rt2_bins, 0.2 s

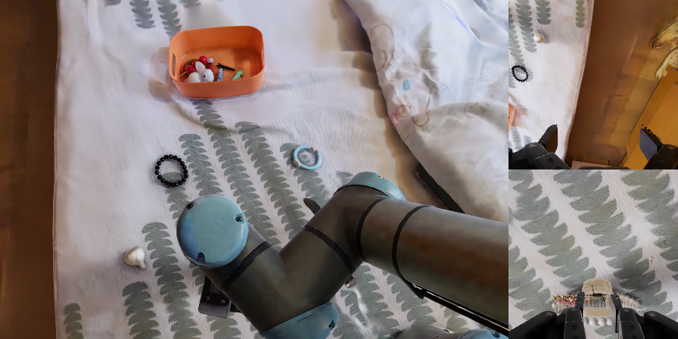R 293 -22 48, 8 -5 -100, 55 84 0, 30. L 375 321 430, 48 1 -88, 1 100 2, 88. Camera 144 3 760, 39 -17 -91, -39 -92 0

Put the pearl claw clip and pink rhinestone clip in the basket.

0 127 129 131 131 133 128 255 128 128 128 128 128 128 0
